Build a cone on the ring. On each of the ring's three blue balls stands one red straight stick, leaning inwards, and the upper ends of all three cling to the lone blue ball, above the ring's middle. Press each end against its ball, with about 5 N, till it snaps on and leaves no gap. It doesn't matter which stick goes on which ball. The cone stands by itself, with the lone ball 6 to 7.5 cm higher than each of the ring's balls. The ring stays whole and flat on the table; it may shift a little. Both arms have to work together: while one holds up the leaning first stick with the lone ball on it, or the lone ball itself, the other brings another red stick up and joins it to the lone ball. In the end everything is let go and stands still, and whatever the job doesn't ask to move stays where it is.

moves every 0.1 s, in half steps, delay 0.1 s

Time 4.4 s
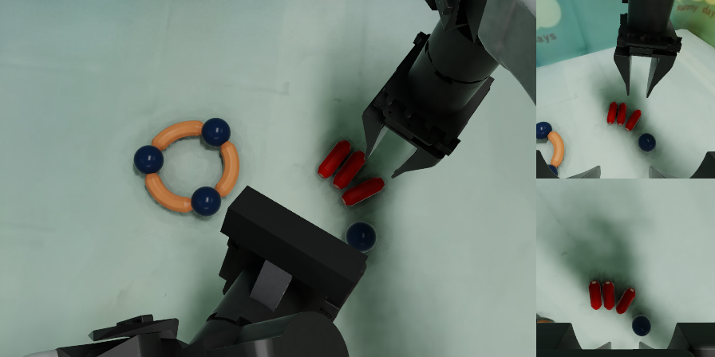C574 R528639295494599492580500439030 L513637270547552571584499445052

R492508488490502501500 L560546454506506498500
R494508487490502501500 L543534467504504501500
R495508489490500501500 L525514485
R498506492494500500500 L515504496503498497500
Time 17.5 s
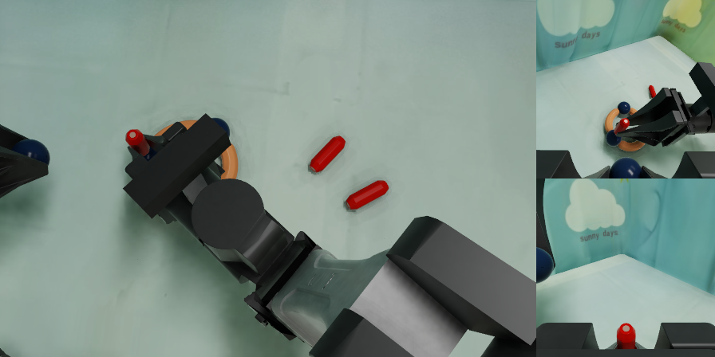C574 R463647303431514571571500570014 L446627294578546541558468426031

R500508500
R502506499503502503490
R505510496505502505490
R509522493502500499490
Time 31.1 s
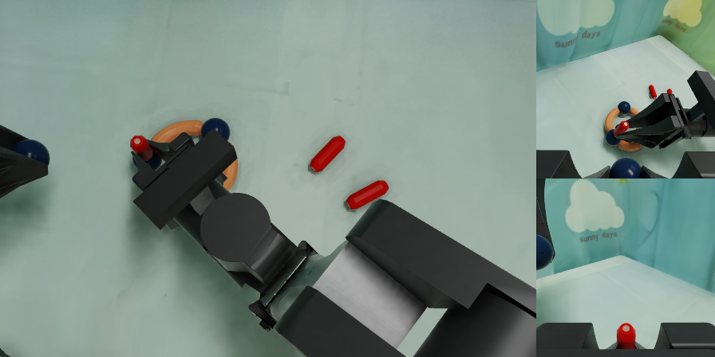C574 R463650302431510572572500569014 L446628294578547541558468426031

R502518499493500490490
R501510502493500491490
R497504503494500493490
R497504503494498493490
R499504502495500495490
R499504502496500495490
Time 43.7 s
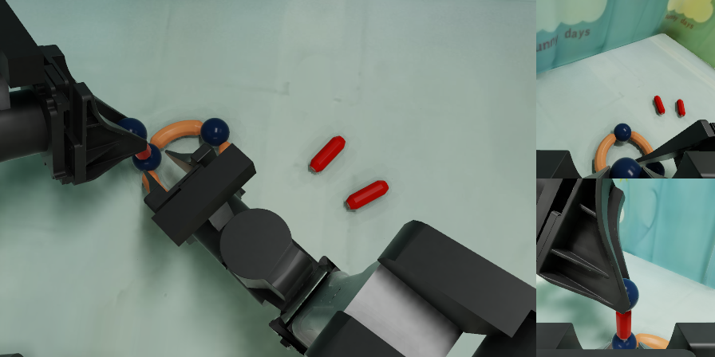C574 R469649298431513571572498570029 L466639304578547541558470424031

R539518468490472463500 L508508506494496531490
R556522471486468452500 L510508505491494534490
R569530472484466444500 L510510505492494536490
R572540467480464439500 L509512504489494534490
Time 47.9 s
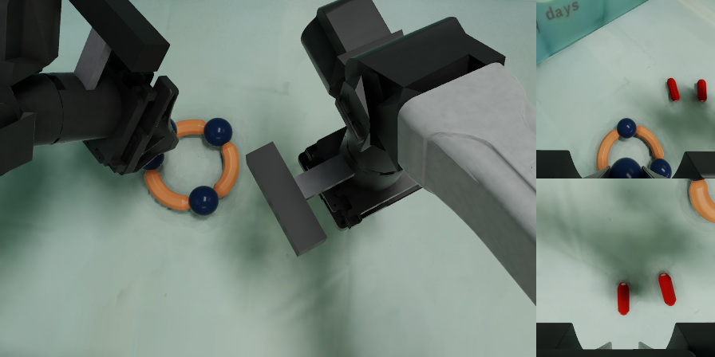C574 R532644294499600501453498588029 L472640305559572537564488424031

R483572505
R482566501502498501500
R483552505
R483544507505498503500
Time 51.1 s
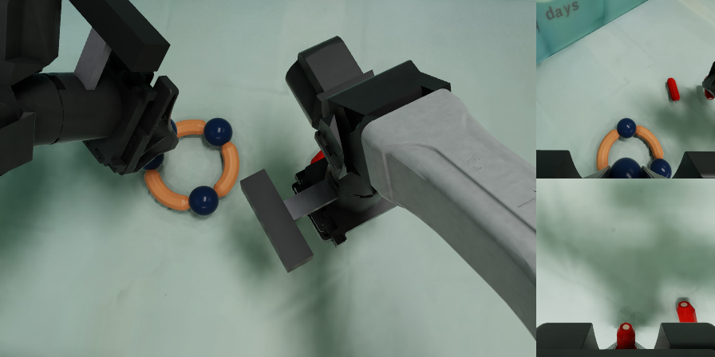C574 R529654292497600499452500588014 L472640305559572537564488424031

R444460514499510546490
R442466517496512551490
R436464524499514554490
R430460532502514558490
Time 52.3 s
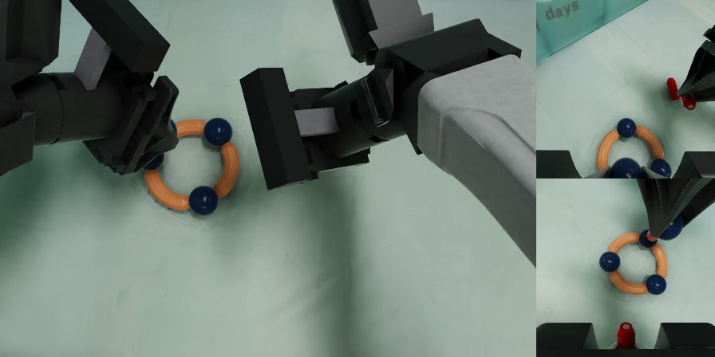C574 R506646301436577501477479595014 L472640305559572537564488424031

R437462533500512558490
R437460535500512558490
R438456539503510560490
R441450540504510559490
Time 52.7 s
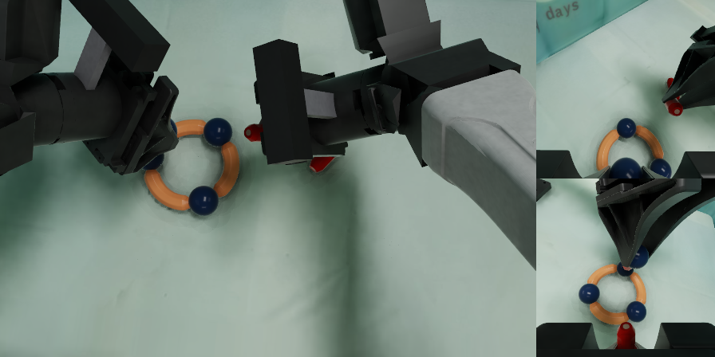C574 R498643304419559506490476597014 L472640305559572537564488424031

R441446542504510559490
R448452536503508555490
R452456530502508551490
R460472520501506539490
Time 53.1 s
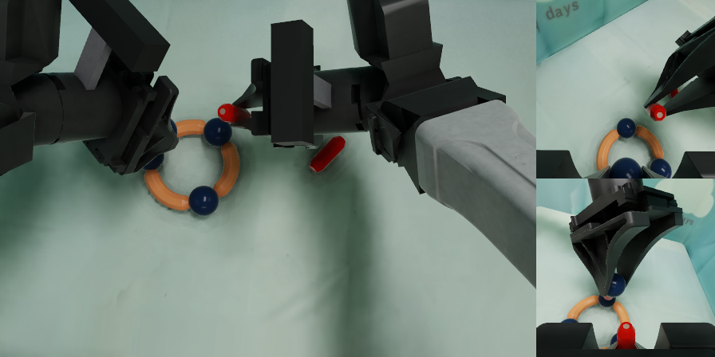C574 R490640308408537512503476597014 L472640305559572537564488424031

R466482512498504530490
R467496509499500519490
R465508502499498513490
R466518499500496508490
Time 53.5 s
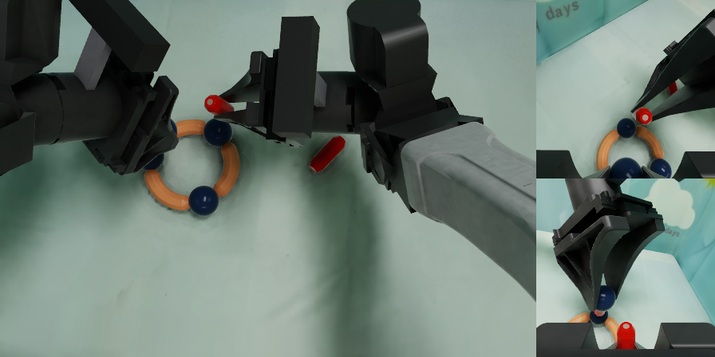C574 R485641309404526515509480597014 L472640305559572537564488424031

R472524498
R482524501501498502490
R488522501
R494514502500500500490
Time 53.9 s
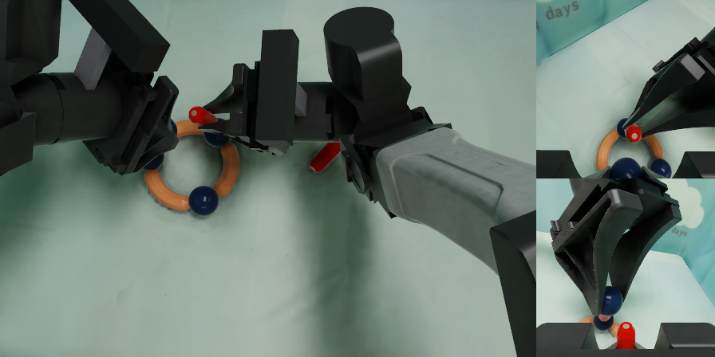C574 R481645308404525512508482598014 L472640305559572537564488424031

R496510501
R498504501
hold
hold
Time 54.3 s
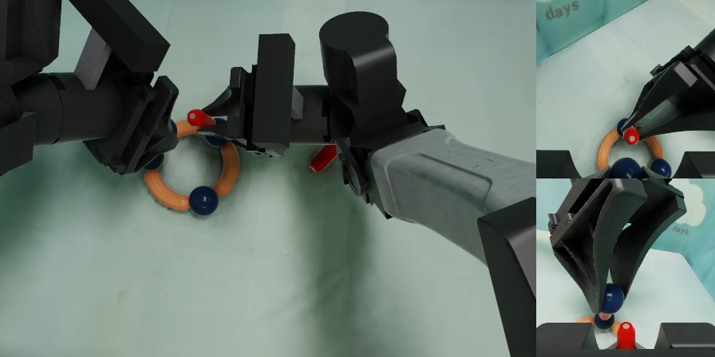C574 R481647308404525512508482598014 L472640305559572537564488424031

hold
hold
hold
hold
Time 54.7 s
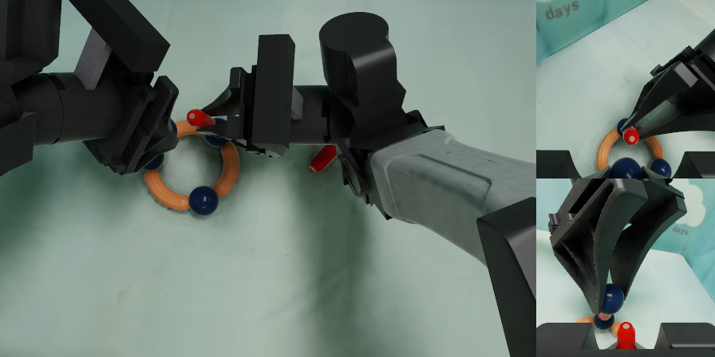C574 R481647308404525512508481598014 L472640305559572537564488424031

R498502499
hold
R500502500
R502504501
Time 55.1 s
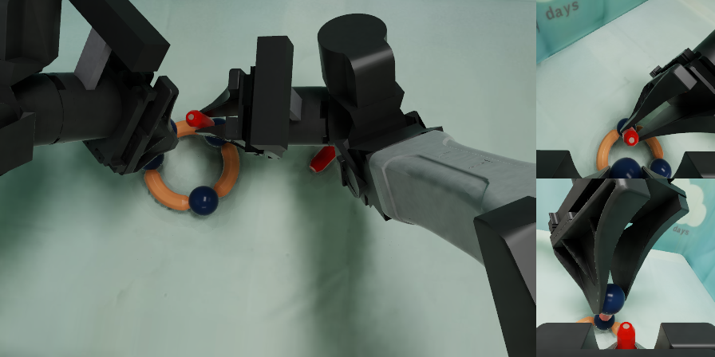C574 R480647308404525512508482598014 L472640305559572537564488424031

R505508503
R505508505
R505508505502500501490
R505504505
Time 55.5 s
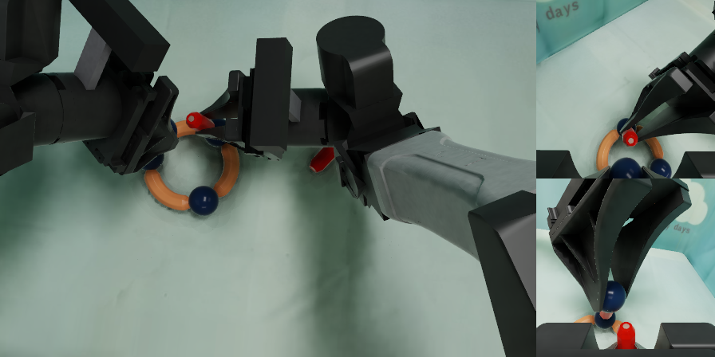C574 R480648308404525512508482598014 L472640305559572537564488424031

R511510501
R514520498
R516522498
R516522498498500499490
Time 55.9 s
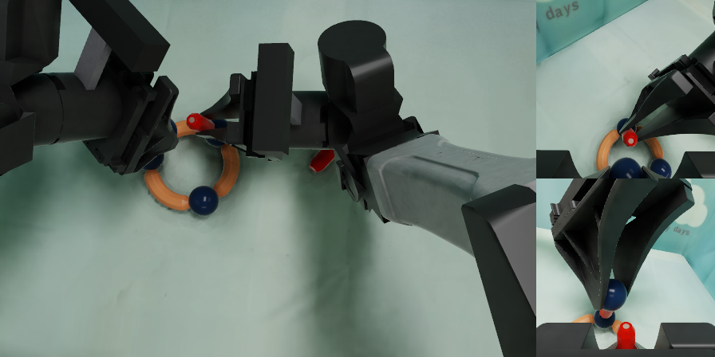C574 R480649308403523512507479598014 L472640305559572537564488424031

R516522499495502497490
R516522499493502496490
R519522501493502496490
R519522501493504496490
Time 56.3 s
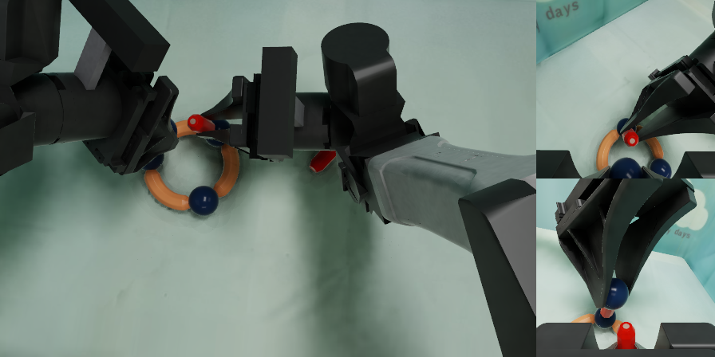C574 R480649308403522511506479597014 L472640305559572537564488424031

R513518502492504494490
R509512502490504495490
R509512502492504494490
R509512504492504494490
R509512504492504494490
R507510504492504494490
R507510504492504494490
R509510504492504494490
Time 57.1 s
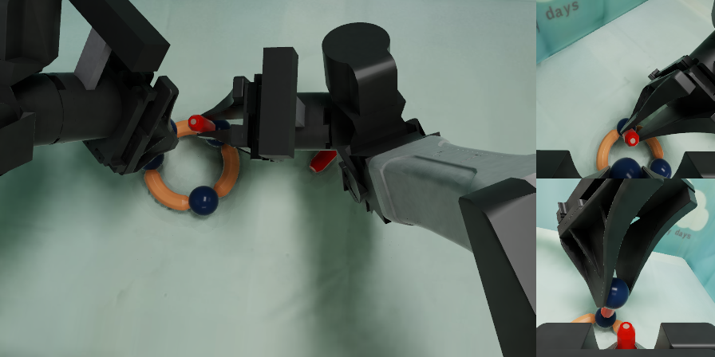C574 R480649308403522511506479597014 L472640305559572537564488424031

R509510504493504496490
R509510504493504496490
R507510502493504496490
R507510502493502496490
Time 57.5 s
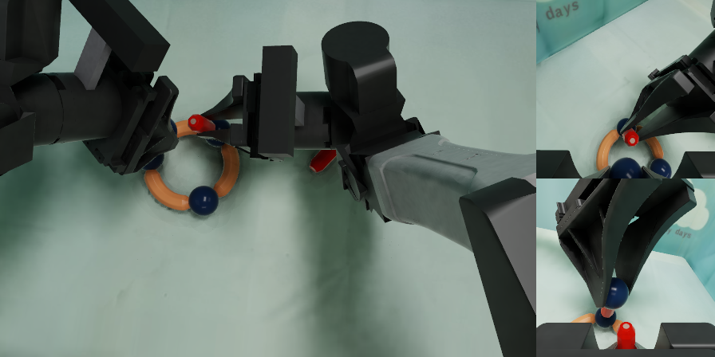C574 R480649308403522511506479598014 L472640305559572537564488424031

R508510500495502495490
R508508500
R508508500
R506506500
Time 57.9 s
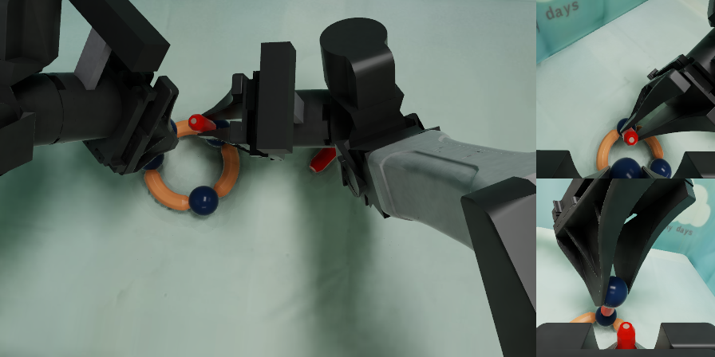C574 R481650308403524510506481598014 L472640305559572537564488424031

hold
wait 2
R496492501
R492486502498500499490
R491482505
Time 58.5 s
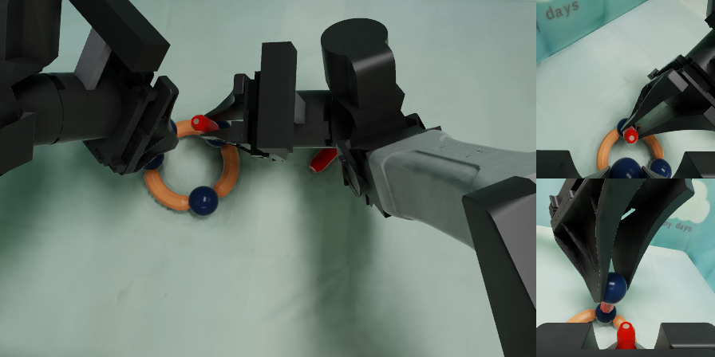C574 R481650308404525511506482598014 L472640305559572537564488424031

R489480505502500501490
R489480505
R489480505507500502490
R489480505505500503490
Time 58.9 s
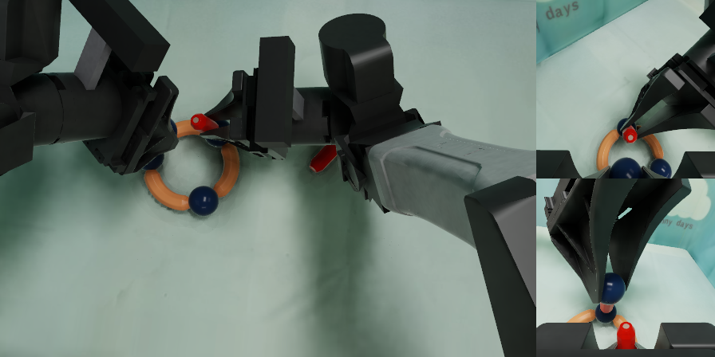C574 R481650308404526510506484599014 L472640305559572537564488424031

R489480505505500503490
R489480505507500502490
R489480505507500502490
R495484505507500502490
R500490506507500502490
R502492506507500504490
R499492502507498502490
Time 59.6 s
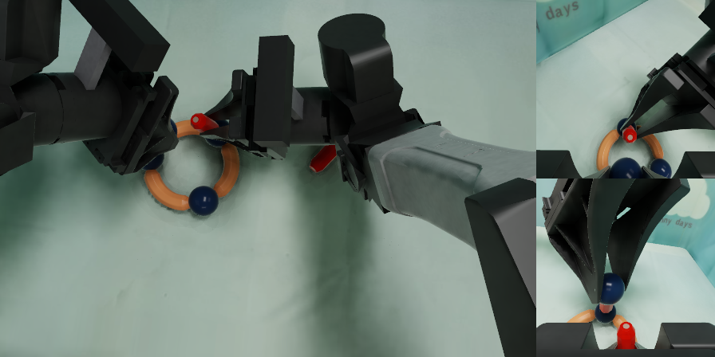C574 R481650308404526511507485599014 L472640305559572537564488424031

R499494502507498502490
R501494502509498502490
R502500501512500497490 L502500499
R502506501514500492490 L502500501
R502508499518502484490 L507496504
R500510500521502477490 L514494504
R498510499520502476490 L516492506
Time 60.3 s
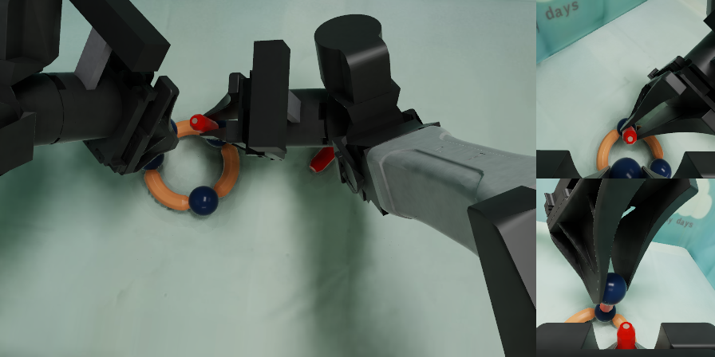C574 R481650308405529512506481598014 L473640305559572537564488424031

R498510499519500478490 L517490508
R495508497512498484490 L512488507
R495504497507498490490 L510488507
R495504497505498495490 L509486508
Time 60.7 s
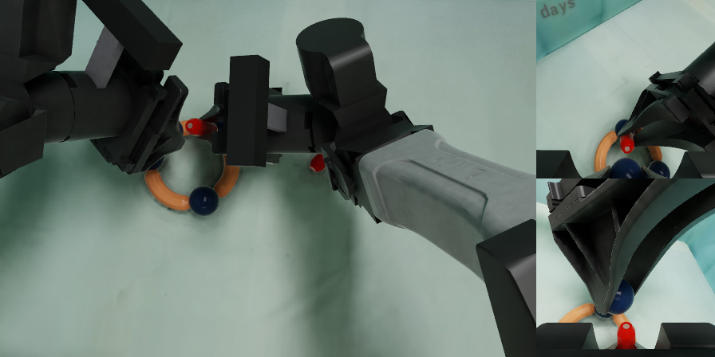C574 R481651308408537515505473596014 L474641305558573536564488424031

R497502497505498496490 L509486508
R497502497 L509486508
R498502499 L509486508
R498502499 L507486509
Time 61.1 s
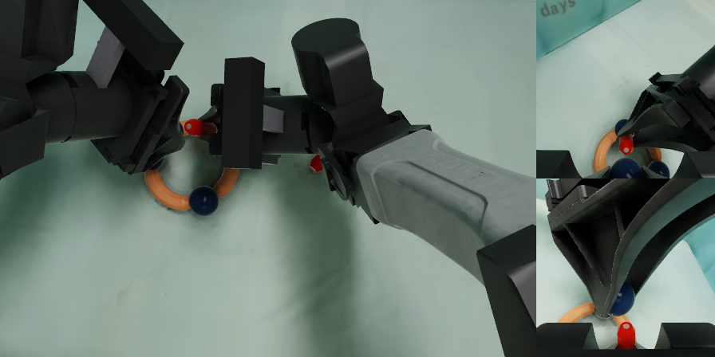C574 R481651308409538515505472596014 L474641305557574536564488424031

R498502499 L507486509505502496490
R498502499 L507486509505502496490
L507488509505502496490
L507488509505502496490
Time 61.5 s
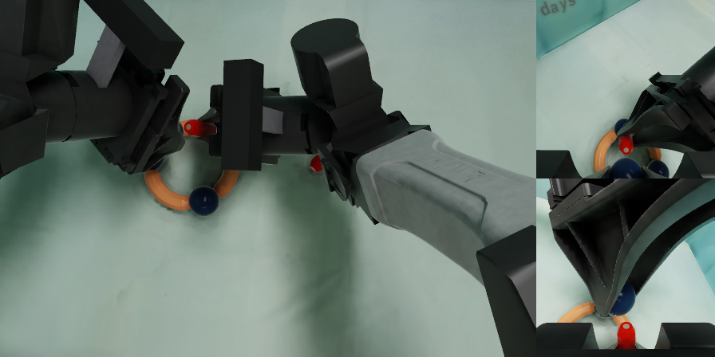C574 R480651308409539515504471596014 L474641305557574536564487425031

L507490509505502496490
L507490509505502496490
L506492507505502496490
L506494507
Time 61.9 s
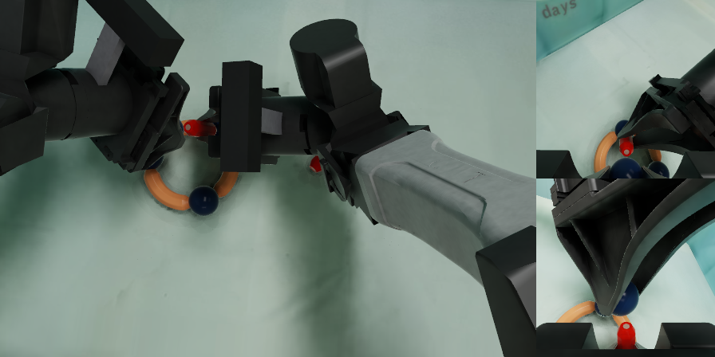C574 R480651308409539515503470595014 L474640305557574537564488425031

L505494505
L505494503
L502496501
hold
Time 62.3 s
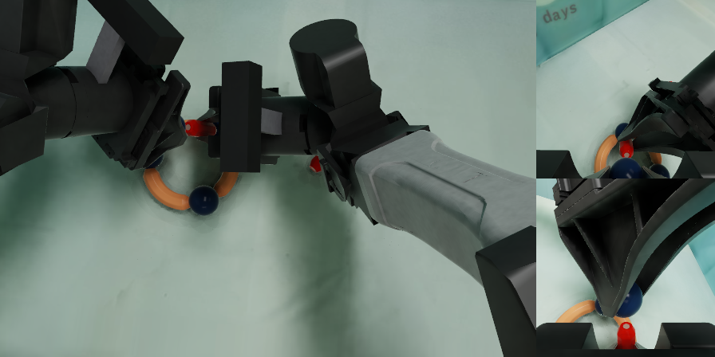C574 R480651308409539515503470595014 L475640306558573537564488424031

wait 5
L499500498
L501500498
hold
L502502499
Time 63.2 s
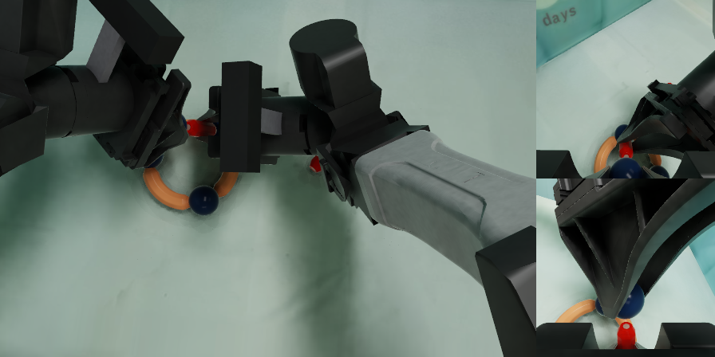C574 R480651308409539515503470595014 L475639306559572537563488424031

L502504501
L502506501
L501508502
L502510506
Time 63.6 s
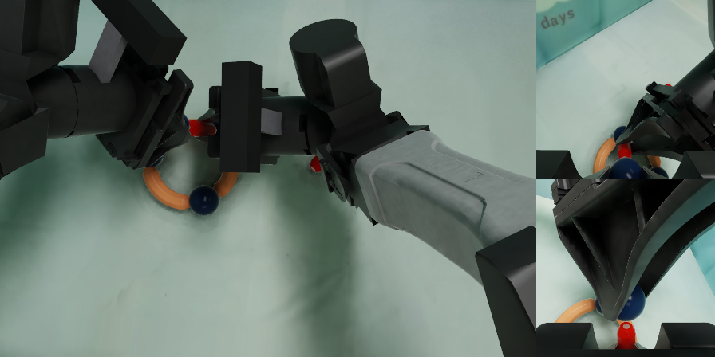C574 R480651308409539515503470595014 L476639306559571538563488423031

L502512508500496500490
L504520507
L506528507
L502532499495496504490
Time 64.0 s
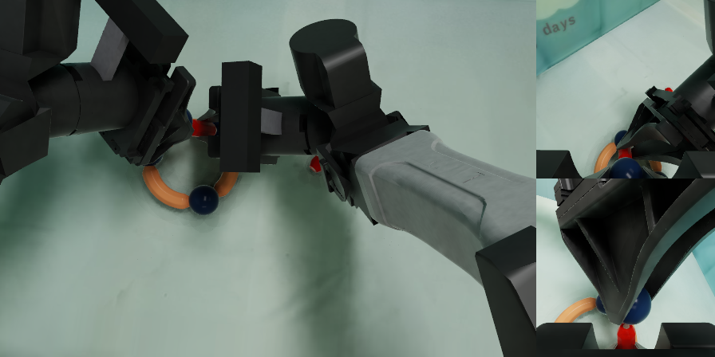C574 R480651308409539515503470595014 L477638307560570539563489423031

L497532497491496505490
L495530495491496505490
L493528496489496505490
L493528496491496505490
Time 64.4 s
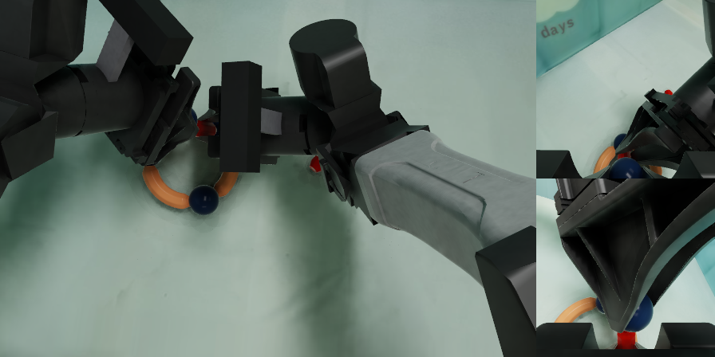C574 R480651308409539515503470595014 L478639307560569539562490422031

L493526496491496505490
L493526496491496505490
L493524496491496505490
L492520494493496504490
L492516494493498504490
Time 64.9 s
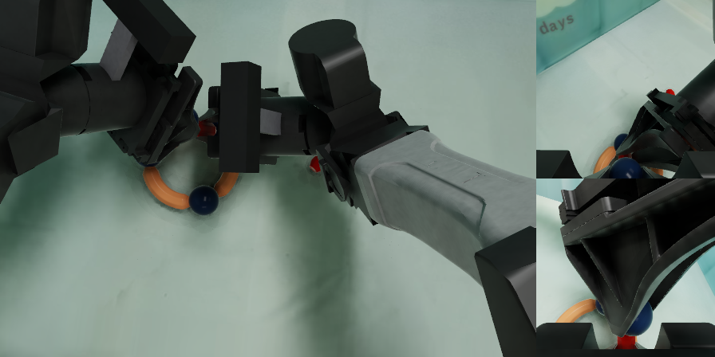C574 R480651308409539515503470595014 L478640308560570539563489423031

L491512492495498504490
L493510491495498504490
L493510491495498504490
L494508493
L493508491
L494508493
L496508493
L496508493
L496508493
L496508493
L496506493
L496506493
L496506493
L498506492
L498506494
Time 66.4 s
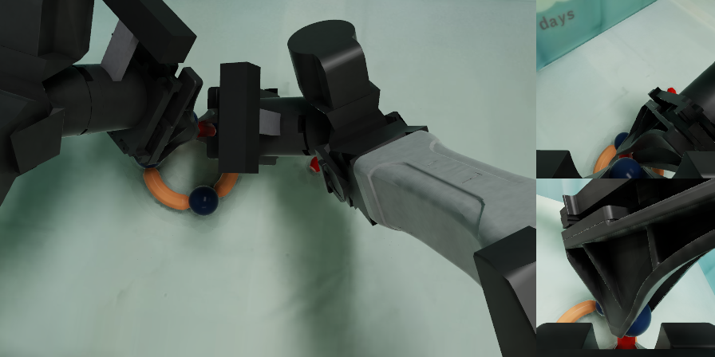C574 R480651307409539515503470595014 L477641308559571538564488424031

L498506494
L496506495
L498506494
L498504494
L498504494
L499504496
L499504496
L499504496
L499504496
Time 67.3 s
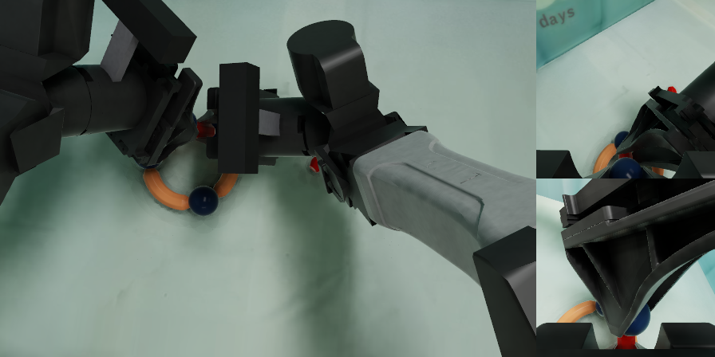C574 R480651307409539515503470595014 L477641307559571538564488424031

L499504496
L501504496
L501504496
L501504496
L499504498
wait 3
L497500497
L495496495
L496496495
L496494495
R500500500500500500516 L497494497500500500490
R500500500500500500516 L497494497
R500498500500500500515 L499496496
L505492505506502498490
L506492507506500498490
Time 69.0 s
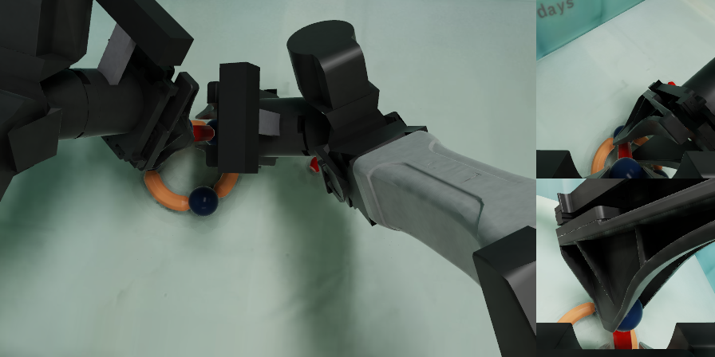C574 R480651307409539515503471596029 L476642306558573536564486425031

L504492507506500498490
L504492507506500498490
L507492509506500498490
L507492509508500498490
L507492509508502498490
L505492509506500498490
L505492509506500498490
L505492509506500498490
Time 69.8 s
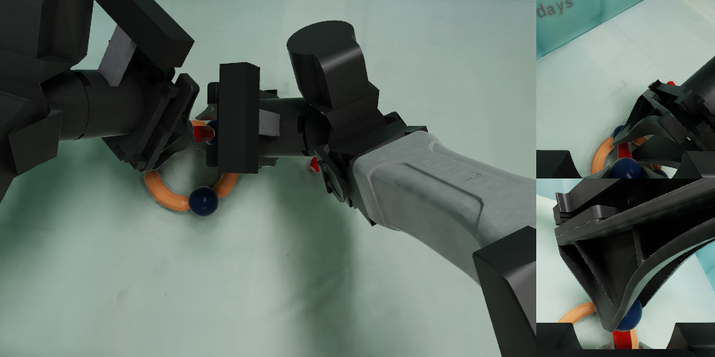C574 R480651307409539515503471596029 L476642306558573536564487425031

L505492509506500498490
L505492509506500498490
L505492509506500498490
L505492509506500498490
L505492509506500498490
L505492509506500498490
L505492509506500498490
L505492509506500498490
R498498501500500500471 L505492509506500498490
R498498501500500500471 L503492510506500498490
R499498502500500500484 L504492507
R499498504502500499486 L504492507
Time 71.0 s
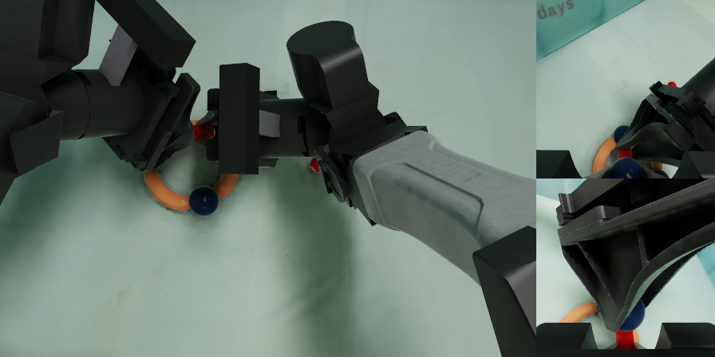C574 R480652307409539514503471596015 L476642306557573537565488425031

R499498504502500499486 L504492507
R499498502500500500486 L504492507
R499498502 L501492504
R499498502 L498490501501500498490
R499496504501500502490 L493486498499500498490
R499496504 L488482495498500501490
R497490505504498507490 L488480495
R496486507505498511490 L489476497
R500488508506498513490 L489476499
R503490512507498517490 L492476502
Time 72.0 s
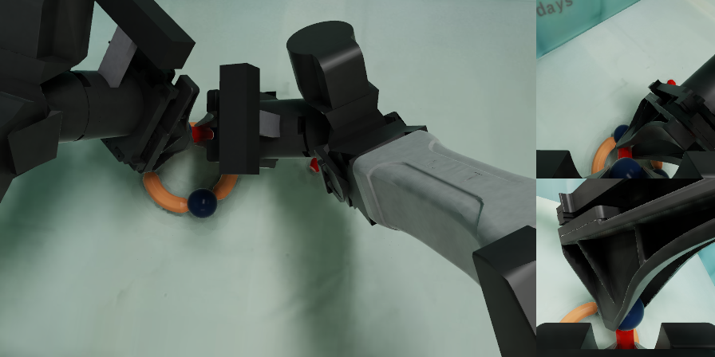C574 R480651306409539513502472596015 L476642305557574536565487425031

R508494512506500513490 L495476504
R509500510505502509490 L495476505
R509500510505504505490 L495476505
R509502510505504505490 L495476505
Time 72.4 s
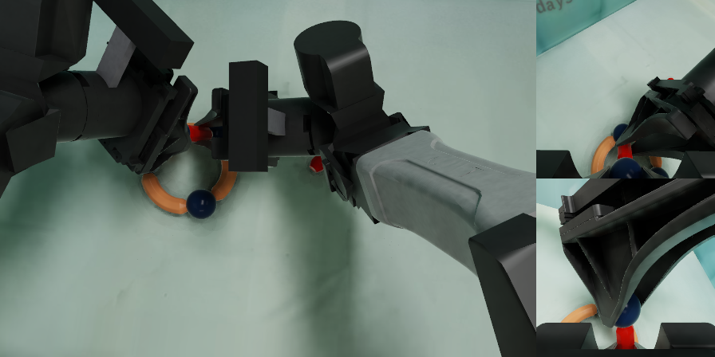C574 R480651306407535511501473596015 L475642305556575535565487425031

R509502510505504503490 L498478507
R511504509505504503490 L500480508505500496490
R513508509502506501490 L503482510507500496490
R510510505 L508482512507500496490
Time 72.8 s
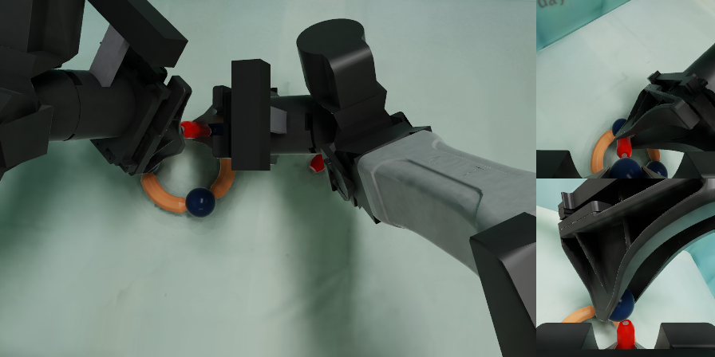C574 R480650307406533512502471596015 L474641304556576534565486426031

R506510500 L508486514507500496490
R501510498 L508488514507500496490
R499508496 L508490512507500496490
R499506496 L508492512507500496490
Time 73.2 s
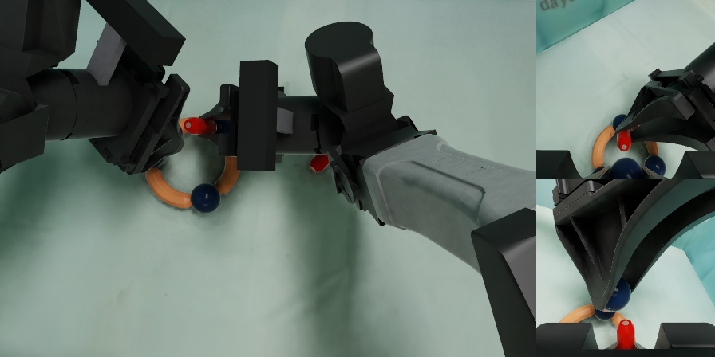C574 R481650308406532514504470595015 L474640304556575535565486426031

R499504496 L508492512507500496490
R498502494 L507492510505502496490
R498502494 L506494507
R498502494 L505496503
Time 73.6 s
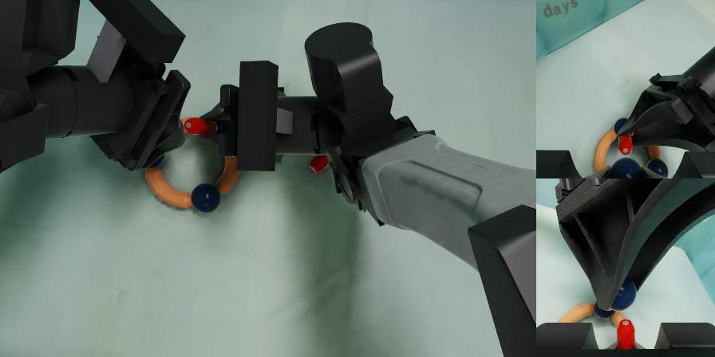C574 R481651308406532515505470595015 L474640305556574536565487425031

R498502494 L502498501
R499500496
R499500496
hold
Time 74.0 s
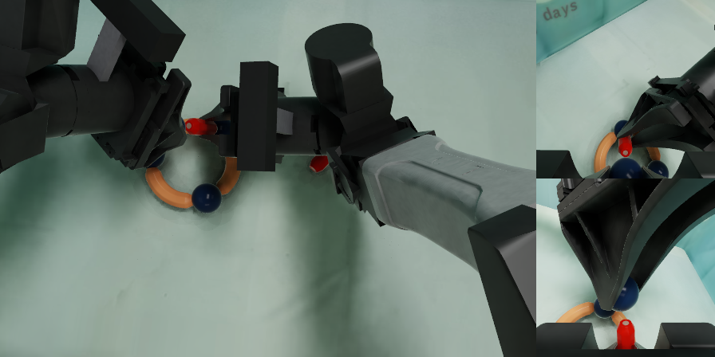C574 R481651308406532515505470595015 L475639305557573537565487425031

hold
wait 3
L502500501
L505500503
L507500504
